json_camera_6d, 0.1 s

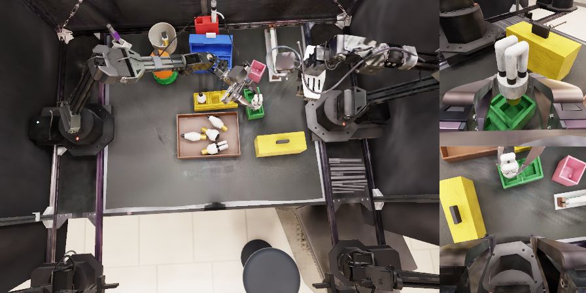R 242 -182 815, -15 18 97, 10 -98 19, 40. L 130 -160 960, 77 60 23, -58 80 -14, 36. Camera 1020, 0 -19 -98
{"right": {"position": [0.242, -0.182, 0.815], "rotation": [-0.984, -0.129, -0.124, 0.104, -0.976, 0.193], "gripper": 0.040}, "left": {"position": [0.130, -0.160, 0.960], "rotation": [0.269, 0.033, -0.962, -0.585, 0.800, -0.136], "gripper": 0.036}}

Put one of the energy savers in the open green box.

{"right": {"position": [0.243, -0.181, 0.816], "rotation": [-0.984, -0.131, -0.123, 0.105, -0.975, 0.194], "gripper": 0.040}, "left": {"position": [0.131, -0.159, 0.977], "rotation": [0.271, 0.022, -0.962, -0.584, 0.798, -0.147], "gripper": 0.000}}
